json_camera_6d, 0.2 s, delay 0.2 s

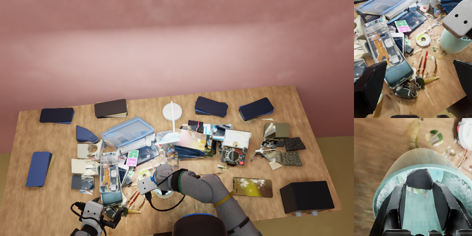R -50 261 960, -4 49 87, -33 -83 45, 31. L -221 282 816, 29 -43 85, 94 28 -18, 82. Camera 1030, -1 -45 -89
{"right": {"position": [-0.050, 0.261, 0.960], "rotation": [-0.943, 0.268, -0.197, -0.330, -0.831, 0.448], "gripper": 0.031}, "left": {"position": [-0.221, 0.282, 0.816], "rotation": [0.161, -0.859, -0.485, 0.942, 0.280, -0.184], "gripper": 0.082}}

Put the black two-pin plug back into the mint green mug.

{"right": {"position": [-0.049, 0.256, 0.965], "rotation": [-0.943, 0.276, -0.186, -0.331, -0.842, 0.427], "gripper": 0.046}, "left": {"position": [-0.221, 0.282, 0.816], "rotation": [0.161, -0.859, -0.485, 0.942, 0.281, -0.184], "gripper": 0.082}}
